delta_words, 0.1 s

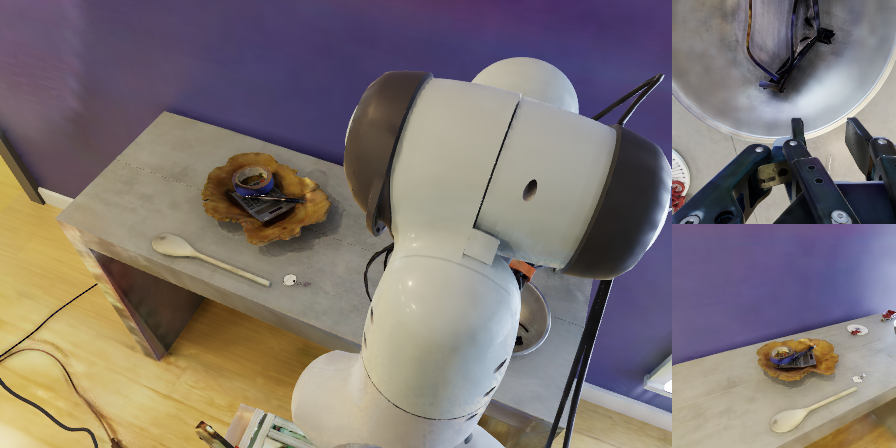R 230 874 539, -1 100 -2, -57 -2 -82, 37. Camera 988, 0 78 63, 100 1 0

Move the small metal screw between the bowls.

R left 79 down 16 away 30 tipaway 1 cw 7 tipright 1 close 7
